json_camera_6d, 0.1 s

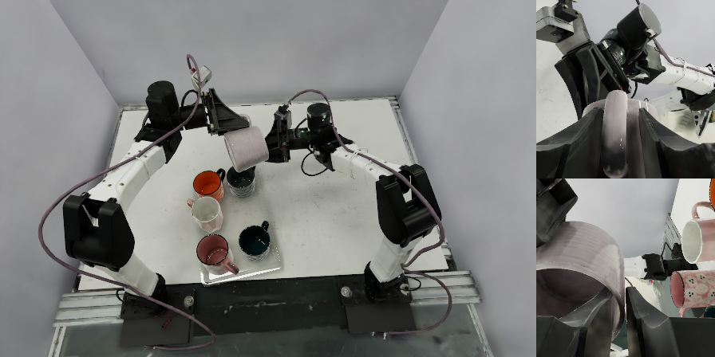R -32 -66 798, -99 9 9, 12 49 86, 8. L -64 -141 753, 97 -20 17, 16 -6 -99, 31. Camera 919, -1 -51 -86
{"right": {"position": [-0.032, -0.066, 0.798], "rotation": [-0.032, -0.865, 0.501, 0.121, 0.494, 0.861], "gripper": 0.008}, "left": {"position": [-0.064, -0.141, 0.753], "rotation": [-0.207, -0.978, 0.021, 0.160, -0.055, -0.986], "gripper": 0.031}}

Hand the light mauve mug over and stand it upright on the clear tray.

{"right": {"position": [-0.028, -0.070, 0.793], "rotation": [-0.027, -0.878, 0.478, 0.110, 0.473, 0.874], "gripper": 0.000}, "left": {"position": [-0.077, -0.140, 0.762], "rotation": [-0.206, -0.978, 0.027, 0.177, -0.065, -0.982], "gripper": 0.032}}
